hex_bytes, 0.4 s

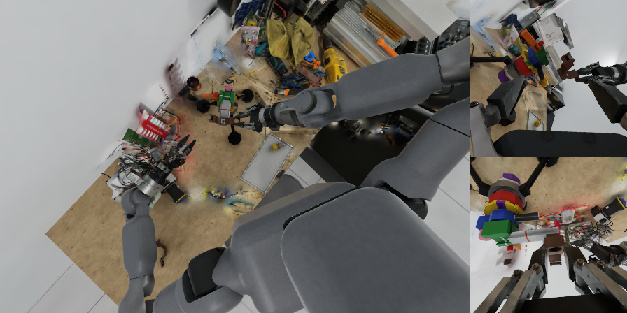R 4 823 221, -69 72 8, -12 0 -99, 24. L -154 858 166, 65 -4 76, 40 -83 -38, 87. Camera 1094, 0 99 12, 100 0 0

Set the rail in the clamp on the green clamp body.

7FE789806800800800FFF800800800800800800006
